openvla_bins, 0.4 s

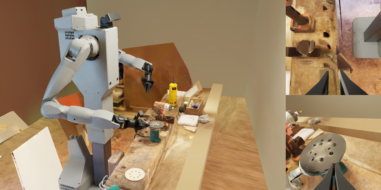R 31 203 1741, 88 14 46, 29 61 -74, 4. L 39 -25 2169, -5 97 -22, -94 3 34, 16. Camera 944, 0 -94 -34

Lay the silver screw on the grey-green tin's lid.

116 87 153 123 74 74 1 113 138 65 52 90 177 51
